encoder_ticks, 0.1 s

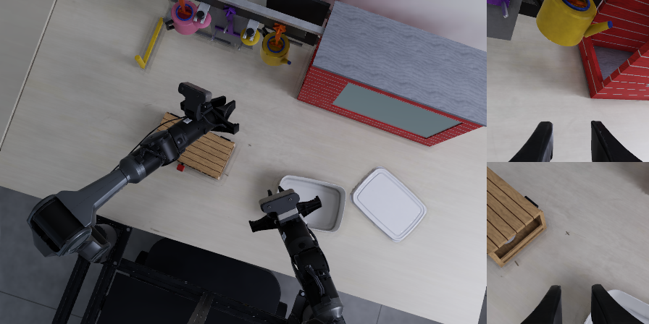R joints 40 70 -41 0 22 0, 255 -86 198, 54 45 -71, 64 -77 0, 20. L joints -26 95 -56 34 -2 -63, 421 97 190, 75 -37 -54, -16 -90 40, 26. Camera 180 -35 1232, 12 4 -99, 34 -94 0
2507,2842,1578,2053,2293,2049,20,1753,3133,1413,2439,2022,1336,26

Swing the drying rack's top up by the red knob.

2507,2842,1578,2053,2293,2049,20,1719,3062,1567,1920,1893,1781,26
